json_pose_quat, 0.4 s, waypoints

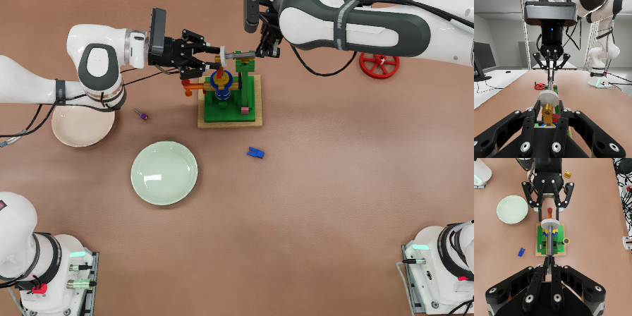R 489 -47 266, 3 30 -95, 100 -1 3, 12. L 487 71 243, -1 -97 -24, -100 1 1, 45. Camera -66 13 1039, 33 1 -94, -2 -100 -2
{"right": {"position": [0.489, -0.047, 0.266], "rotation": [0.097, -0.701, -0.697, -0.115], "gripper": 0.012}, "left": {"position": [0.487, 0.071, 0.243], "rotation": [0.441, 0.557, -0.557, 0.429], "gripper": 0.045}}

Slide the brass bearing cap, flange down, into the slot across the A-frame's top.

{"right": {"position": [0.488, -0.050, 0.267], "rotation": [0.097, -0.700, -0.698, -0.116], "gripper": 0.000}, "left": {"position": [0.489, 0.103, 0.250], "rotation": [0.438, 0.557, -0.559, 0.430]}}
